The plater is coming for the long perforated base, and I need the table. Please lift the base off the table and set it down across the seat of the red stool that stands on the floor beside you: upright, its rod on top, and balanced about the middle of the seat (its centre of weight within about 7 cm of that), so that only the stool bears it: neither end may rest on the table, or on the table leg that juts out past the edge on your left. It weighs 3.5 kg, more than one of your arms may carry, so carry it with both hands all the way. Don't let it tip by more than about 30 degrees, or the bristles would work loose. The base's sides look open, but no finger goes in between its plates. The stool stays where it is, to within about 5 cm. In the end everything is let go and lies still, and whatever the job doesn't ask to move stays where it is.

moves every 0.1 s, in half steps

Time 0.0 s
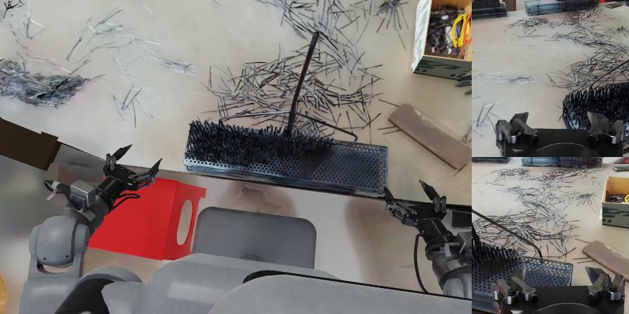C577 R597706278490559580599502511088e580653130 L438706299534559573590502457088e414657153

R494496505503496501500 L510502502502502499495
R486494513505492502500 L520502504502502499495
R476484527510486506495 L541506507503504496492
R465474537513480509495e551504522 L561504511506506495494e485500510
R463466543515476508494e561504528 L571506512508508494492e482502513
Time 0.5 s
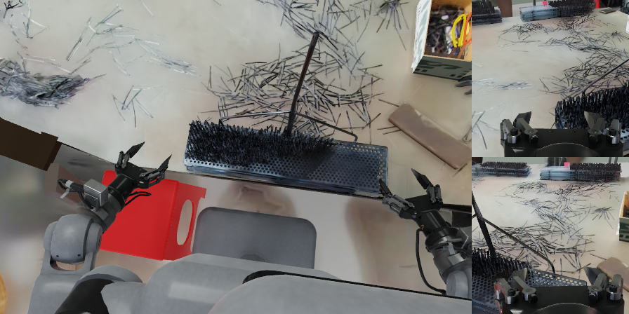C577 R591702284477552583597505524084e587654133 L447707301537555575589501455079e414659154

R463464543514474511500 L578510509508510494494
R477472531511482508500 L557506508506506495500
R479470530510482506500 L554506507504506494494
R469460537513478509500 L563508511506506495495
R480466532512484507500 L553506508505504496500
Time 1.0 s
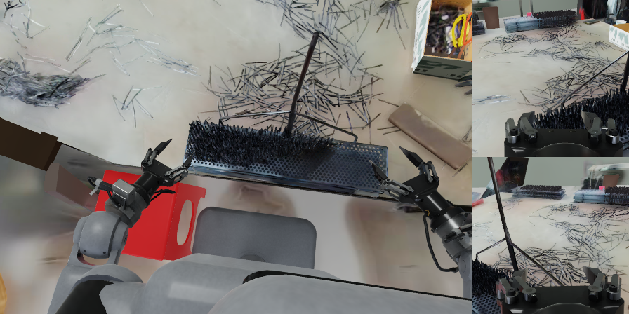C577 R583692293457539581590509543081e599657142 L463709303544550575586501449070e413663158

R481468529511482508494 L554506507504506494495e493514517
R473456535512476510494 L563506510506508495495e491520522
R482464531510482506495 L554508507507506497500
R481464529508482507500 L554508507506506495494
R472454534509476509500 L563508510505506493495
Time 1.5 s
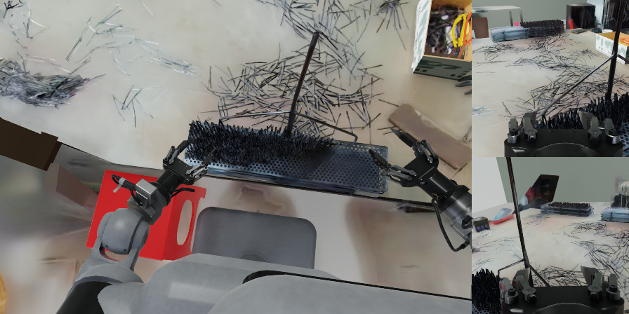C577 R576682301440528575579511560075e609660154 L477711305550544575583500445063e413668162

R479458530510480506500 L553506508505504496500
R481462529508480507495 L554506507505506496494
R474454533508476507495 L563506510506506495495
R480458532507480505500 L554506510506506495500
R479458530507480505500 L555506509505506496494
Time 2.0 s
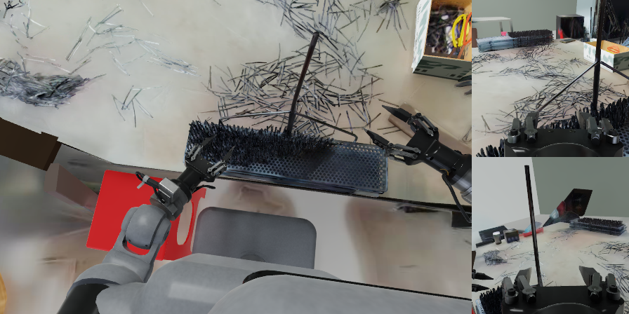C577 R569671309424519563565511575071e621661170 L490712307555538575581500441055e416675167

R472452534508476507500 L561510511506506495495
R477456531507480505500 L555506509506506495500
R476458529506480504494 L554510510505506496494
R468452531506474504494 L559506511506506495495
R475454530506478504500 L554506510505506496500e501524533
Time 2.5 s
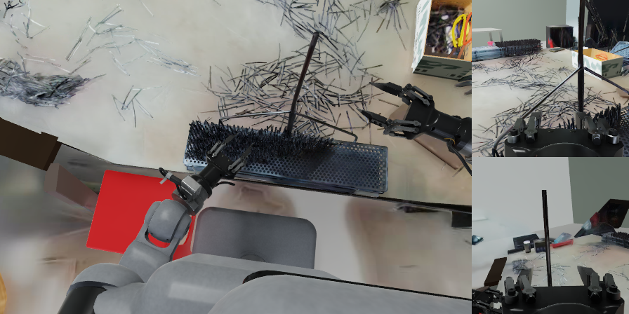C577 R561658316412512546547509588066e630659190 L505714310560532573577500437047e420682173

R475456530506480504500 L554508511505506496494e498524537
R466454530506476504500 L560508513507506497495
R468456531507478501500 L554510511505506496500
R469462528507480501500 L548508512505506496500
R468468522505482502500 L543506515505504497500e502520537
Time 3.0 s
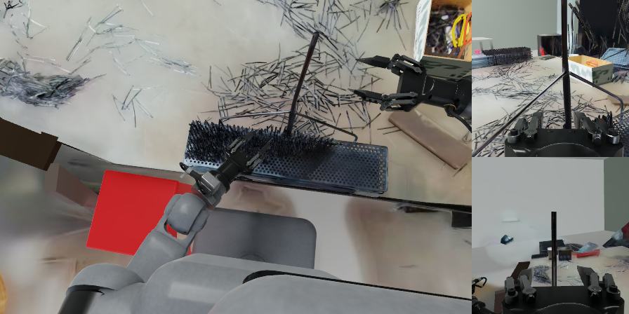C577 R553648322404508528528504596065e630661211 L517716313564526572574501433043e422688180

R472472520505484502500 L538506510503504496500e495516536
R478478515504488500500e498490550 L532504507503504496500
R482482513503490501500e503482538 L526504507504502498500
R486488509502492499500 L521504507
R487492506502494499500 L516504506502502499500e490506525
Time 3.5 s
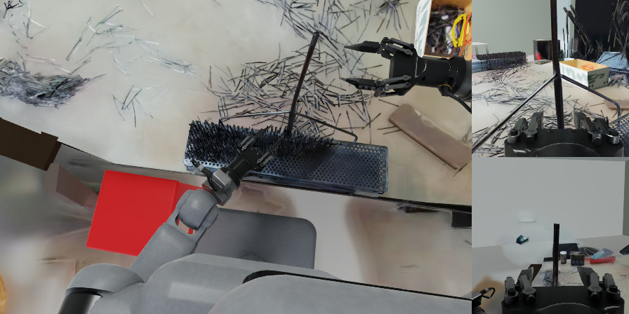C577 R547644325402507518519501598065e629660223 L524716315566523571573501432043e423691186

R487494506501494502500 L512502505e484504526
R489494505 L512504505502504499500
R489494505500496500500e507482514 L512502505
R488494503502494499500e510478515 L509504505
R492496506 L511502504
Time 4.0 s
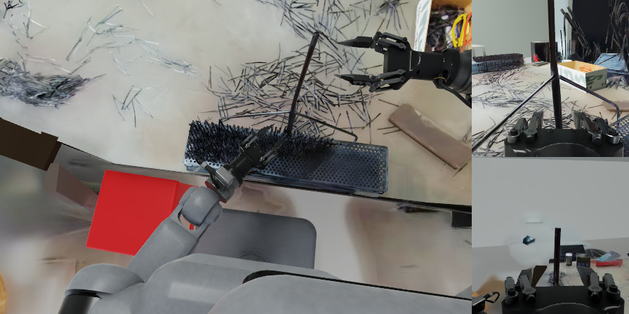C577 R544642326401506514514501599065e629659227 L526717316568522570572502430043e422692190

R496498502 L508502503e493502512
Le490500512
hold
hold
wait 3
R489502505 L507502510
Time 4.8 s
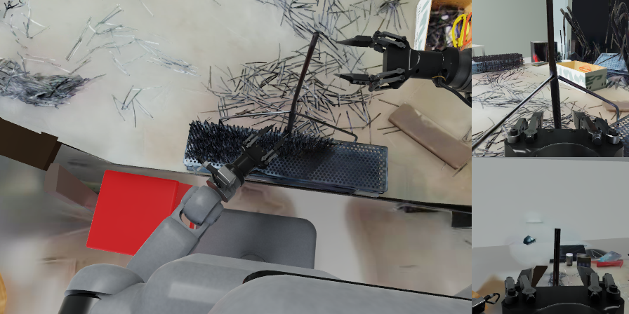C577 R544642327401506514514501599065e628659228 L527717317568522570572502430043e422693192

R480504510 L512504521
R457504512 L531508536
R442504513 L545510547
R458502505e496498515 L532506533e512516548
R463500502e498496514 L528506531e504512549
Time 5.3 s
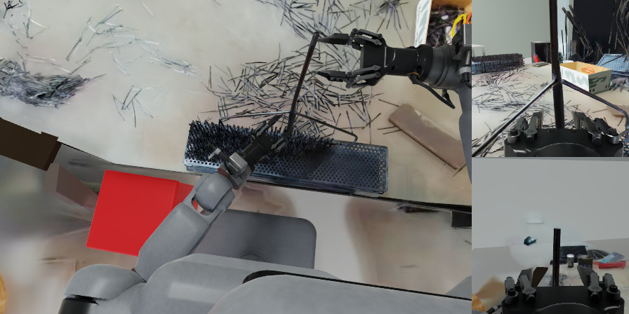C577 R534643329401506514514501599065e626661232 L534719325567522571572501431043e427697201

R459502507 L534510533
R459502502 L532506529
R472500502 L524506522
R478500504 L519506520e498504537
R486500503502498499483 L511494513502500499483e485500534
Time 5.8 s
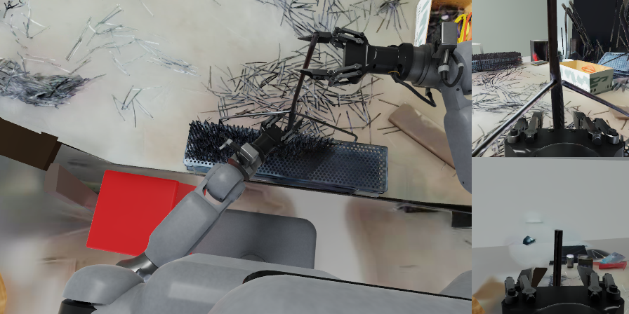C577 R526644330401506514514501599063e624662234 L541721331568522570572501430040e429700209

R494500501502498499483 L503482505503500501483
R501498502500500500476 L502476504502500499482
R501500502500500500484 L503476501502500499491
R501500502500500500491 L501478502502500499495e484496517
L499482503e480494519
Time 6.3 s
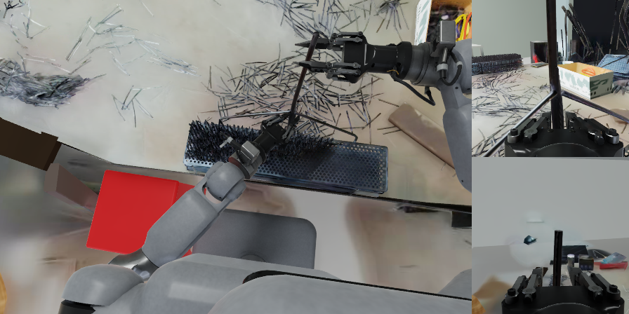C577 R526644330401507513513500599036e624662235 L541718331568522570572501430019e427699212

R500500500500500500488e508490498 L499480503
R500500500500500500489e508490498 L500476504
R501500502500502500492 L502472504
L502474504
R499500498500500500490 L503474505e491498513
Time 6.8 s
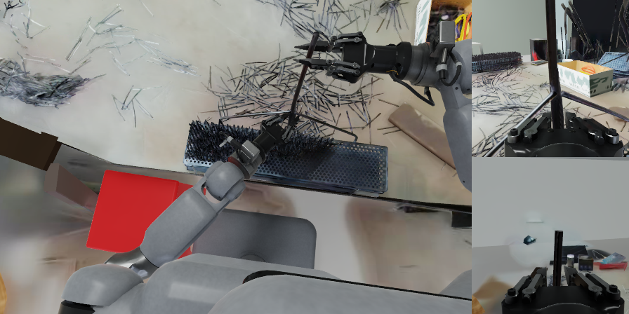C577 R525643330401506513513500599024e625661235 L541718331567524570572501430018e425699213

R500500500500500500491 L503474505e491498513
R500500500500500500494 L503476505
L503476505
L503476505
L503476505
L503478505
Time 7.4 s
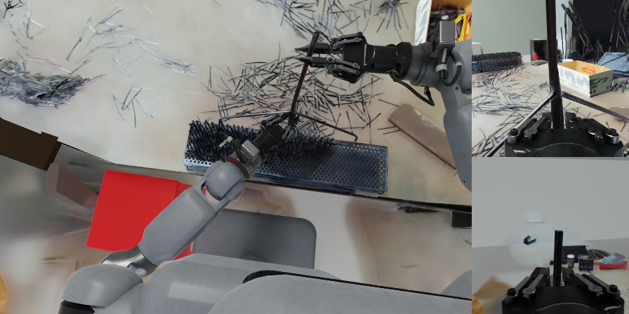C577 R525644330401506513513500599017e625661235 L541717331567523570572501430018e424698214

R500500500500500500484 L503478505504500498482
R500500500500500500484 L502484504502500499482
R499500498500500500489 L502498499500500500486
R499500498500500500489 L502498499500500500486
R499500498500500500489 L502498499500500500486
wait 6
R501498502 L503494501
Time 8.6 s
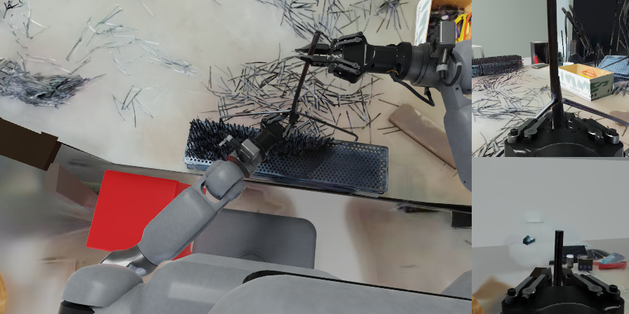C577 R526643330401506514514500599013e625661234 L541715331567522570572502431016e424698215

R502494504 L503490501501500497490
R504492505503502501490 L503486501503500496490
R505490506 L504482503505502496490
R506486508 L504478503505500496490e492498511
R505484511504504503490 L504474503506500495490
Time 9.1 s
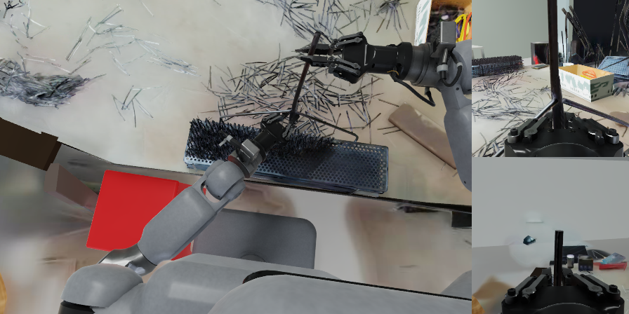C577 R525643330401506514514500599013e625661234 L541715331567522571572502431016e424698215

R507478510505506502490 L505468502507502497490
R510472511505506502490 L505462502508502494490
R511468508505506502490 L506456499508502494490
R510466506508506503490 L505454497509500496490
R511460504510506502490 L506448495511500495490
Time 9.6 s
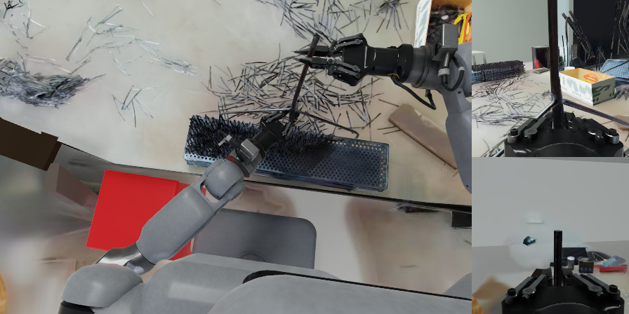C577 R525640327401506514513498599012e626660233 L540712332567519572573504431016e423698216

R512456501510506502490 L506444490510502493490
R511452499510506502490 L507440488510502493490
R510450497512506501490 L505436487513502494490
R510450497512508501490 L505436487513502494490
R510452497512508501490 L505438488513502494490
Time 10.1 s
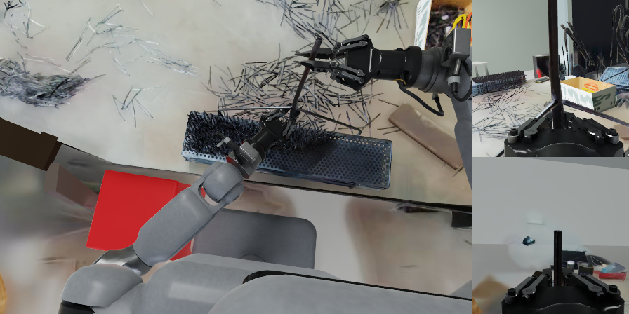C577 R524633322401506514513492599012e628658230 L540704331567515573572508432016e421697215

R512458505509506500490 L506446490510502493490
R512462512507506501490 L506450490508502494490
R512466516505506502490 L505454491506502495490
R513470518505506502490 L505458493505502496490
R514474520505508502490 L506464495504502494490
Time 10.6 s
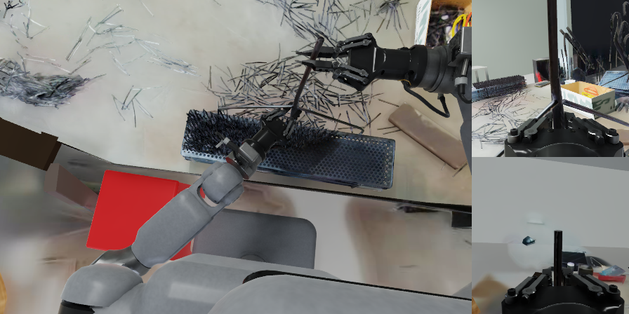C577 R524630320401506514513490599012e629657230 L540700330567513573572508431016e421697215

R513478518504508503490 L506466495505502493490
R513480518504506503490 L505468496506500495490
R512480521504506503490 L504468498506500495490
R512480521504506503490 L505470497504502494490
R513480518505506502490 L506470495504502494490
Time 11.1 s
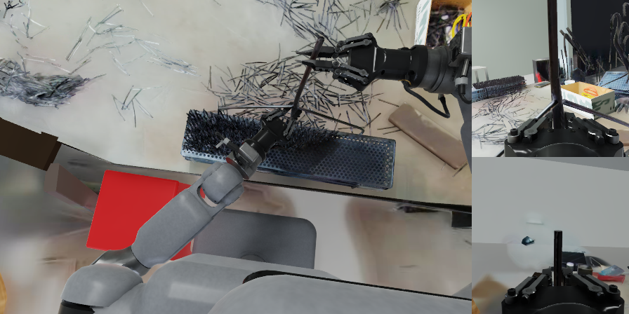C577 R524629320401506514514491599012e629657229 L540700330567513573572508431016e421697215

R513480518505506502490 L505470496505502496490
R513480518505506502490 L505470497505500496490
R513480518505506502490 L505470497506500495490
R511480519505506502490 L505470497506502495490
R507480519504506503490 L500470496505502496490
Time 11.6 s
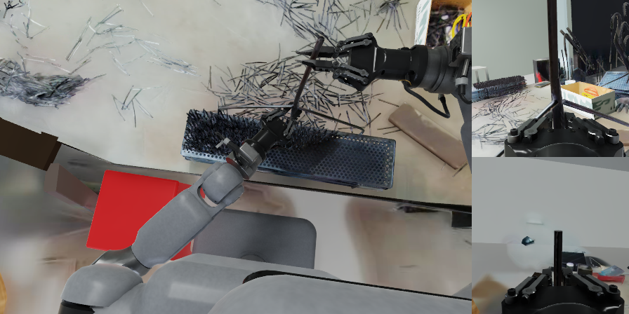C577 R524629320401506514514490599012e629657230 L540700330567513573572508432016e420697215

R503480521504506503490 L494470496505502496490
R490480520505506502490 L483470497506500495490
R480480519505506502490 L474470497506500495490
R468480516504504503490 L462470494504500494490
R460478515 L452470492504500494490
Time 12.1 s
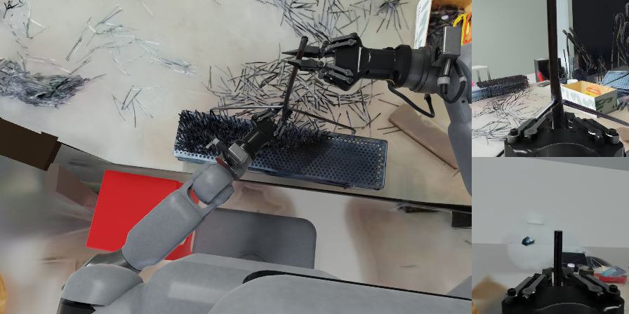C577 R516629320401506514513491599012e627659233 L533700330567513573573508432016e415694213

R449476509505504502490 L440470491506500495490
R443476506505504502490 L432470489507498497490
R467478509505504502490 L456472492505498497490
R469478509505502502490 L459474489
R451478504 L447472482504500494490
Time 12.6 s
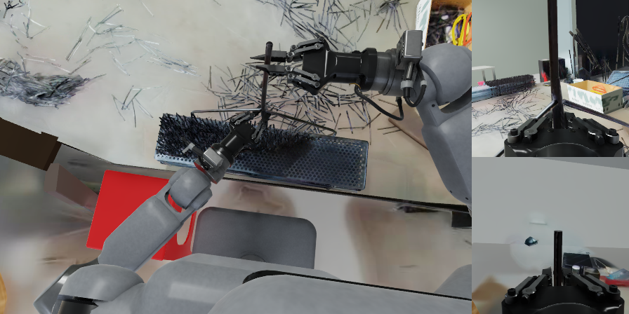C577 R502629318401506512511491599012e622662238 L519699328566513574574508433016e405687207

R451480504505504502490 L442474481505498496490e466468457
R450480502505502502490 L442476481505498497490e469466455
R444478498 L439474479505498497490
R449478500504502505490 L441476480505498497490
R450478498 L443476479505498497490
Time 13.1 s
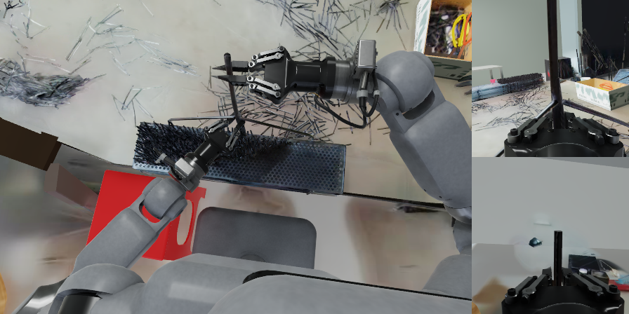C577 R486629313401506510509491599012e615666245 L502699323564513576576508435016e396677197

R445478496504502503490 L441476475505498496490
R450480498505500502490 L446478475
R451478495505500502490 L444480476504498498490
R446480495505502502490e480492532 L439480474504496498490e475446459
R451480495506502504490e485488529 L444482476e481450460
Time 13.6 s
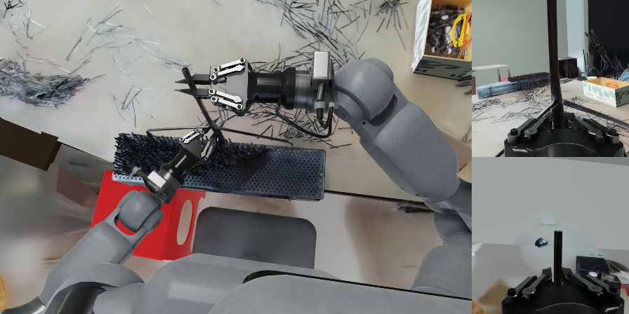C577 R471629307400506506505491599012e608668252 L487699317561512578578508438016e388664188

R451480495504502505490 L446482475504498498490
R446478493504500505490 L442482473504496498490
R450478493 L445482473
R450480493504502503490e476488534 L447484473504498500490
R445478491505500502490e476484538 L441484471504496500490
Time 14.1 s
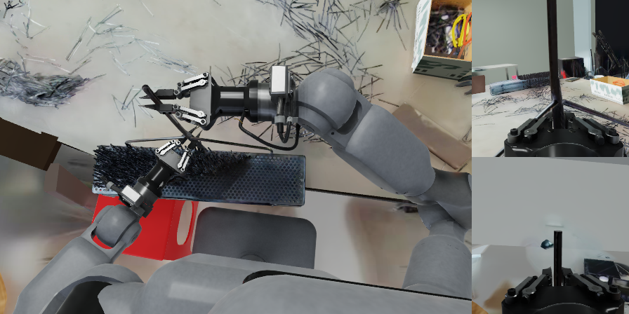C577 R456628300400506502502491600012e601668259 L472699311558512581581508441016e384651180

R450480493506500504490 L445486473
R451482495 L446490471502498499490
R446484493504502503490e469488533 L440492469502498499490e507454459
R450482493e475478535 L444492472503496501490e513464458
R452482492504500503490 L440492473505496502490
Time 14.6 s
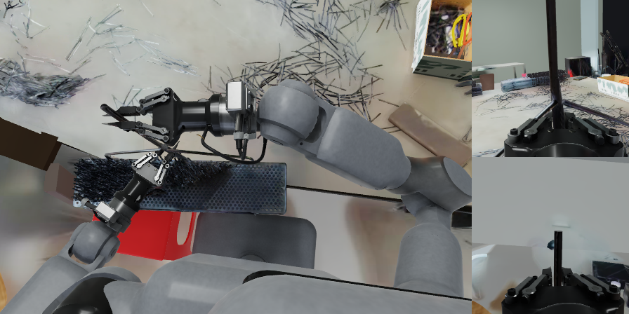C577 R441628292400506498498490600012e593667266 L457699304555512583583508444016e386641171

R446480489 L436492469504496500490
R449482496504502503490 L439496472e524472457
R451482495504500505490e475470536 L437496471501494502490e532480451
R447480492504500505490e475460541 L431494469503494501490
R450480493 L435494472503494501490
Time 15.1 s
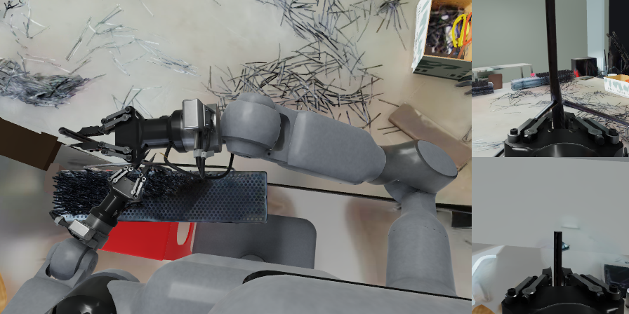C577 R427628283400506493493490599012e583663274 L443699296552511585585508447016e391634162

R451482495502502504490 L435496472501494502490e537490457
R445480491503500505490e460470533 L431496467501494502490e549498450
R449482496e468460535 L432498471503492501490
R450480493504502505490 L431496472504492503490
R446478490502500504490 L431496467503494501490e542500466
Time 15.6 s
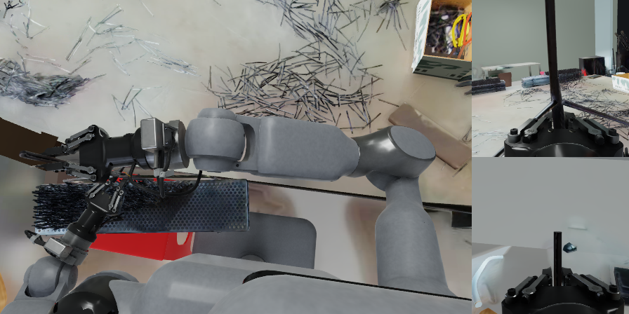C577 R413628274401505489488491599012e573659280 L429699288548511587587508451016e399632154

R464480504e474468524 L448496476e551520464
R469484510503504505490e485462523 L451500482502494504490
R464482504505502506490 L447500482504492503490
R463494502503502505490 L445510478501494502490e540528481
R469504509502504504490 L452522479500496500490e549544481
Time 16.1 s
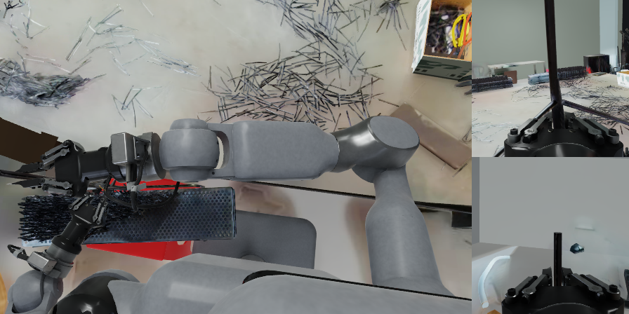C577 R404630268401506485485491598012e565655283 L419702282546512588588508453016e409637148

R478514515502506504490e489492505 L461528488503494501490
R485516520503506505490e500492504 L467532496504494503490
R493528523503506505490 L477544498e533558504
R498538528503506505490 L486554498e541570507
R499542530500506504490 L486556498
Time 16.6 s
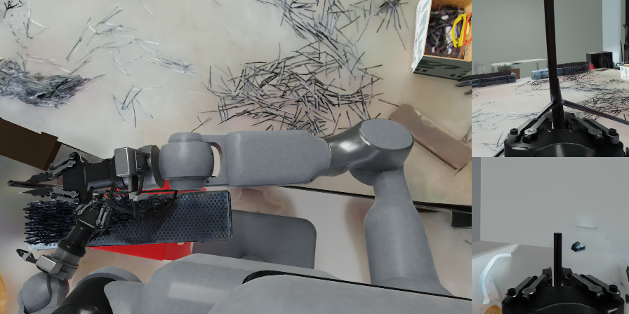C577 R401642266401506485484490598012e565657282 L416714280544512589589509455016e416651149

R499540530500506504490 L485554501
R499540530503506505490 L484556499e524554517
R499542530503506505490 L484558499e529558519
R500538531502506504490 L482554500
R500532531502506504490 L481548498
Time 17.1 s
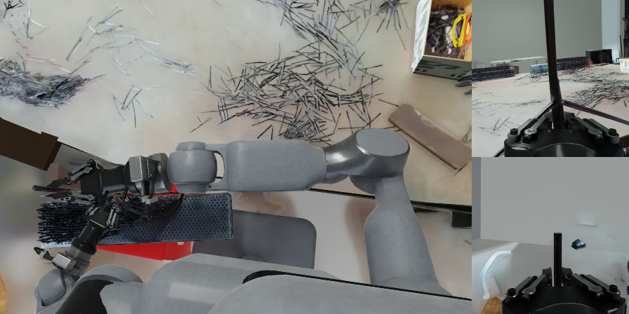C577 R401657266401506485484490598012e566662279 L416729281545512589588509454016e421664154

R501524529501506506490 L483542497
R501520529501506506490e504522485 L482538495e520532515
R499512530502506504490 L482528495500496500490e523528511
R499504530502506504490 L479520499
R499494530503506505490 L479510499
